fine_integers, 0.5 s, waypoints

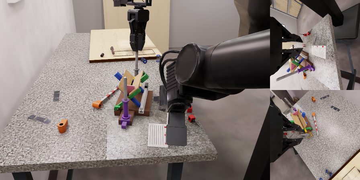R 401 -160 194, 0 15 -99, -47 -87 -13, 25. L 240 144 102, 6 -71 -71, 100 9 0, 25. Camera 242 755 499, 16 -86 -48, -98 -18 0
40071,-16040,19400,-29112,7223,600,2507,23994,14428,10196,16629,18296,-6952,2492

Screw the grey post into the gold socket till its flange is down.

40090,-15717,17183,-29146,7210,665,2101,24009,14436,10196,16637,18301,-6937,2577
